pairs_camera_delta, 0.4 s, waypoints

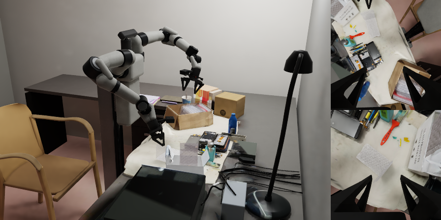R -18 161 1661, 41 82 39, 12 37 -92, 70. L 142 -116 1890, -30 95 5, -67 -25 70, 89. Camera 846, 0 -94 -34

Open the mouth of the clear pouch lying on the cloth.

R: position x=+4 y=+6 z=+8 rotation rx=-0.2 ry=+10.0 rz=+7.2 grip=-8 | L: position x=+0 y=+0 z=+0
